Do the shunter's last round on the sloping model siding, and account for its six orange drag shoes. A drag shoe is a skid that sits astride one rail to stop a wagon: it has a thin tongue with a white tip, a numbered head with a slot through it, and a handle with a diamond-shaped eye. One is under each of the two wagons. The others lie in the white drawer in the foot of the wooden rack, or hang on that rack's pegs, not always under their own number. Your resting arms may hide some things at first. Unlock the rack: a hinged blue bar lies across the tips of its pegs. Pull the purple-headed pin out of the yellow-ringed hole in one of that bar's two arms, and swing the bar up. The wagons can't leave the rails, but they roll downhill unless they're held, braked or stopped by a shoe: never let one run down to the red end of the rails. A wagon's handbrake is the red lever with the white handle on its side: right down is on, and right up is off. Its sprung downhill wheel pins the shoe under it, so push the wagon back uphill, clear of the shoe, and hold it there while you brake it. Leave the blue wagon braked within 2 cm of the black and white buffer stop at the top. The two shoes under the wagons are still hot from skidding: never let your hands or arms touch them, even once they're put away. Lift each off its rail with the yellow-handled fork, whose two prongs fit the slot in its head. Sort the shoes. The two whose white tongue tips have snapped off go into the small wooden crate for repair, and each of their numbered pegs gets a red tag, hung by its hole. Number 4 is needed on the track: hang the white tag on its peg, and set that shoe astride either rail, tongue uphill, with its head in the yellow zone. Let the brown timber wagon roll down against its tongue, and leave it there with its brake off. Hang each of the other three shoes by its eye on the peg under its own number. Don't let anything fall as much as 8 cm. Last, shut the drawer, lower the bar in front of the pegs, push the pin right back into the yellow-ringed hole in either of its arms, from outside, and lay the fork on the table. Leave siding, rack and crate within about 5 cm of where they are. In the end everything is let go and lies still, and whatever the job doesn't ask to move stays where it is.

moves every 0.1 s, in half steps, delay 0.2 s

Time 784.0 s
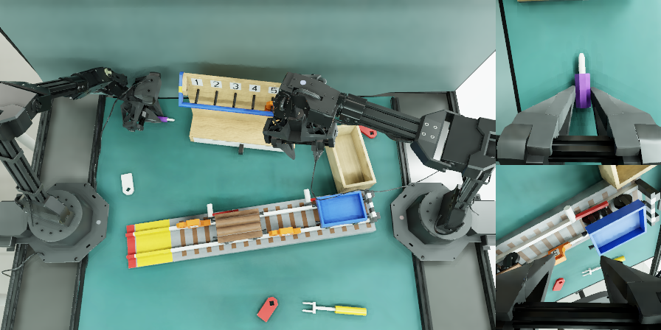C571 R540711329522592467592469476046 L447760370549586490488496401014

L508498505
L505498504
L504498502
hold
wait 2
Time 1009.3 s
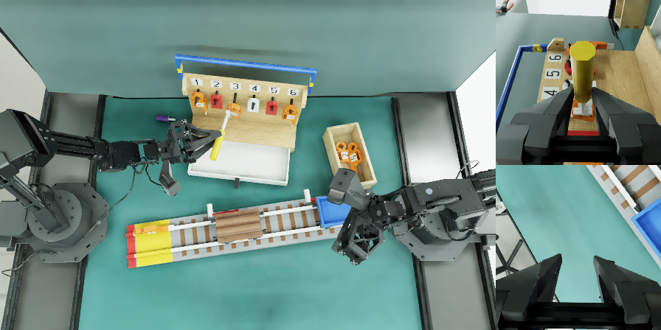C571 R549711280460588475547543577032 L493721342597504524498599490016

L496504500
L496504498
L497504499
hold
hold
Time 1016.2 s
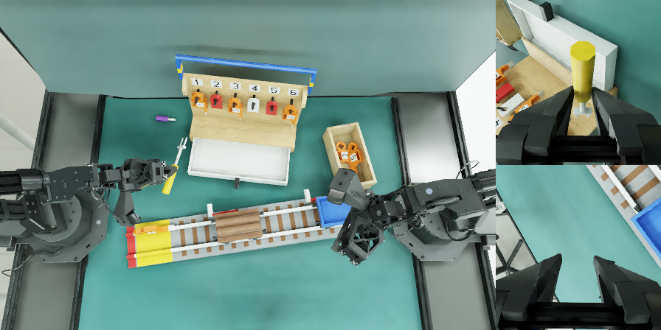C571 R549711280460588475547543577032 L456742329565569532425565514016

L448528530514500545490
L448526530516500544490
L447528528515500547490
L445528525515500547490
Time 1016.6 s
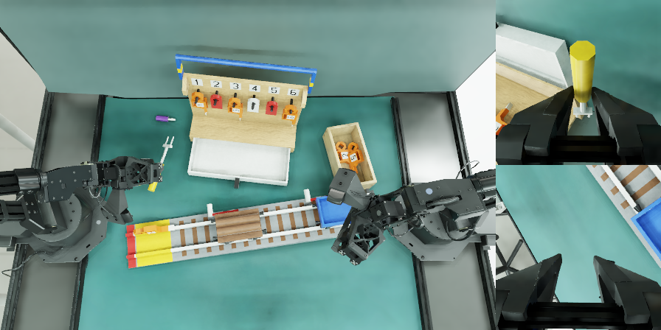C571 R549711280460588475547543577032 L445747333546580538411541520016

L446530519515502547490
L451532516514502545490
L458532512512502542490
L470526509509502530490
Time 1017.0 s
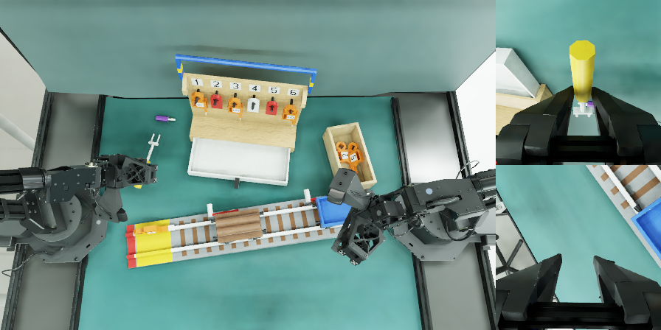C571 R549711280460588475547543577032 L434751336524586545404515522016

L484526505506502517490
L492528505504502510490
L492532503501502509490
L492530503501502509490
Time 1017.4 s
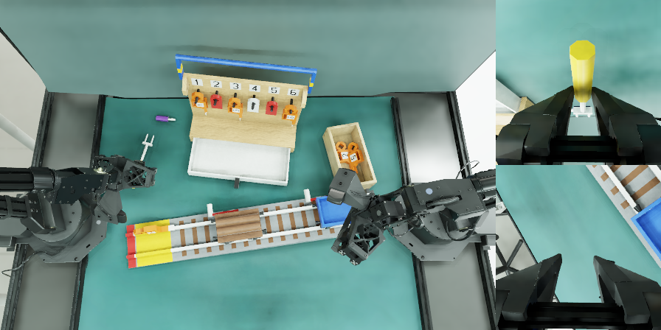C571 R549711280460588475547543577032 L430754337515586549403505522016

L491526501501502509490
L491524501501504509490
L493524500500504507490
L491526501500502507490
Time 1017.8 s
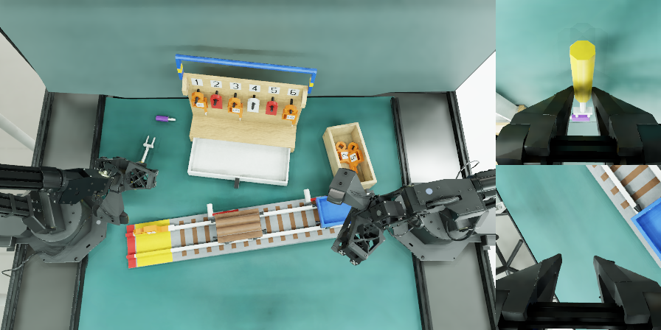C571 R549711280460588475547543577032 L430758337515586549403504523016

L494522501500502507490
L492516503500502507490
L491510501501502506490
L489508502501500506490
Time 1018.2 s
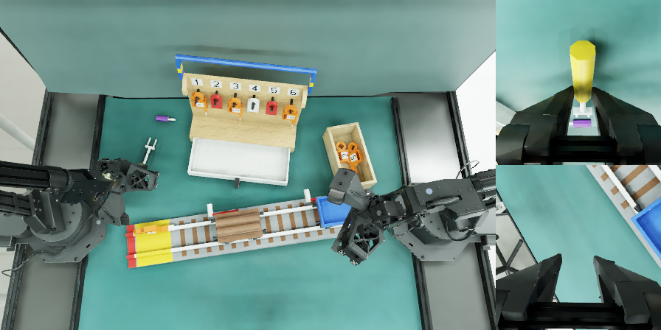C571 R549711280460588475547543577032 L431760337515586548403504524016

L490508504501500506490
L492508503500500507490
L494506501
L494502501
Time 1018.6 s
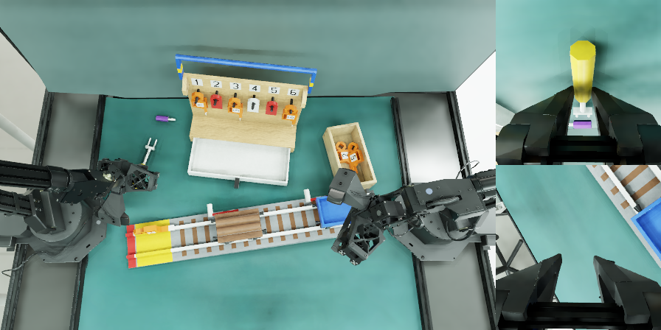C571 R549711280460588475547543577032 L430761337514586548403502524016

hold
hold
hold
L501500502500500500517
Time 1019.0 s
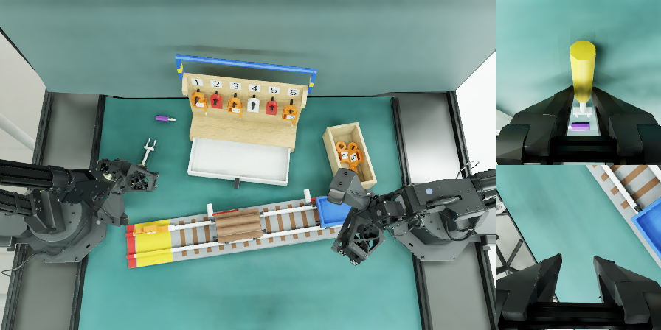C571 R549711280460588475547543577032 L429761337513587548403501524016

L500500500500500500517
L501500502500500500514
hold
hold
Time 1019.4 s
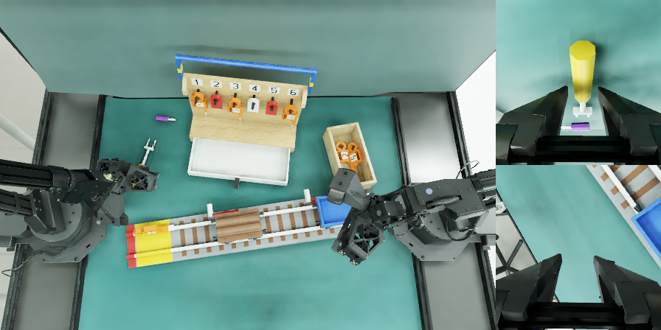C571 R549711280460588475547543577032 L429761337513587548403501524030

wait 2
L499482491
L497464480
L507444477502504496500
L514436477504508495500
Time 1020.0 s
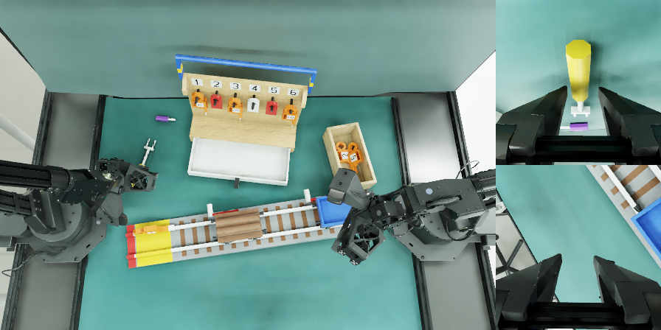C571 R549711280460588475547543577032 L428757336512586549403499525030

L533454501507520496500
L553472521512532497500
L561484533514538496500
L562486535515542498500
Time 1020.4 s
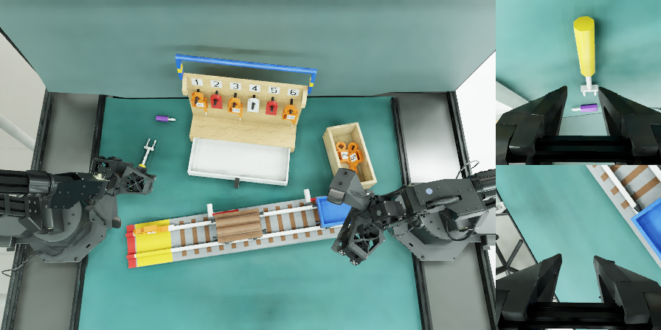C571 R549711280460588475547543577032 L433751336518584551407499536030

L559488531513542499500
L559488527513542499500
L556488522514544500500
L553488517514544500500
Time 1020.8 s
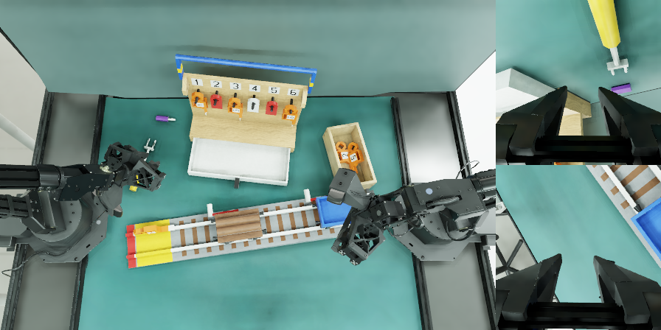C571 R549711280460588475547543577032 L443749343531580551419495558030

L551486513513544502505
L549488510513544502505
L546488506512544500500
L546488502512544500500
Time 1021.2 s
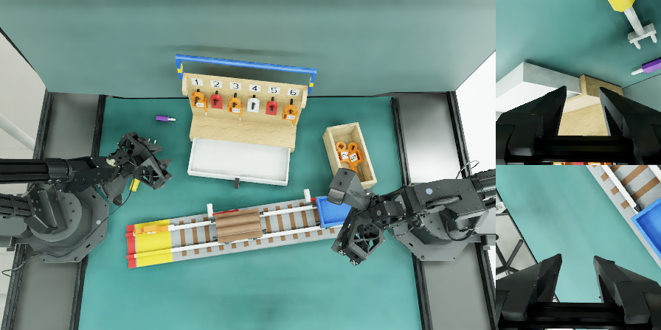C571 R549711280460588475547543577032 L452748346543577546437489577034

L541488498510544501500
L539486495511544503500
L538486493513546502500
L537486491513546502500
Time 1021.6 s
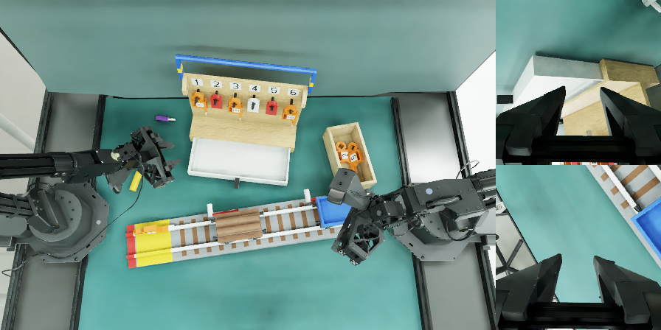C571 R549711280460588475547543577032 L460747346553576538460483590034

L535488488510544501500
L534486486510542501500
L530486484510542501505
L528486480511544503505
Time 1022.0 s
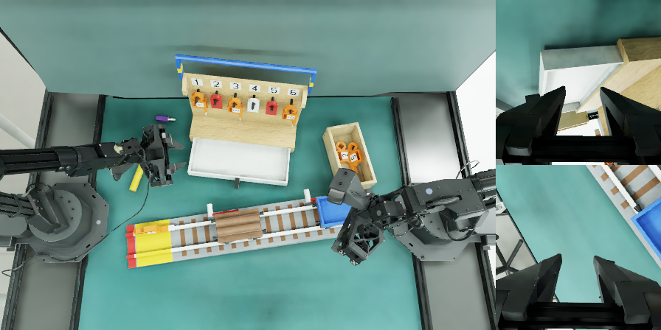C571 R549711280460588475547543577032 L467745343561575525491476597035

L525488480511544503500
L526486477511544503500
L523488476511544503500
L524486474511544503500
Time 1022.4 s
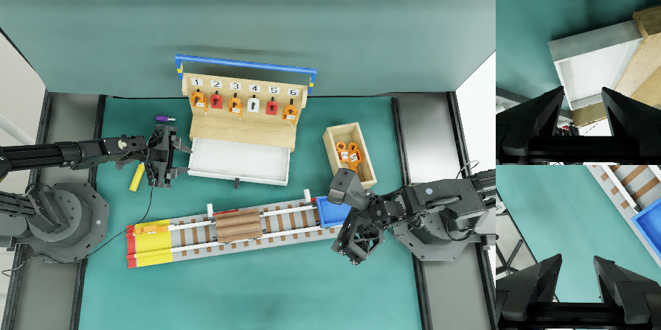C571 R549711280460588475547543577032 L471744339564576514514471595037

L521486473511544503500
L520486471511544503500
L518488468512546504500
L518488465512546504500
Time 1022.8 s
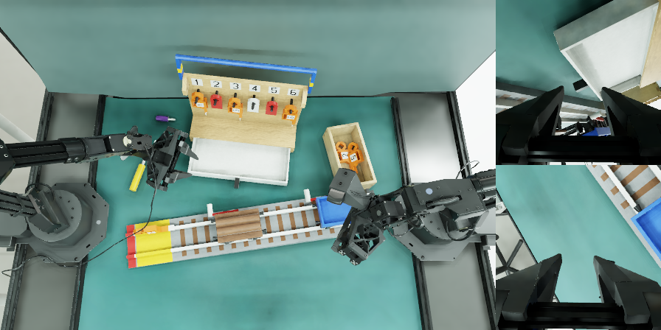C571 R549711280460588475547543577032 L474743334564577501539467586037

L519486462511546503500
L518486461511546503500
L516486462511546503500
L516486462512546504500
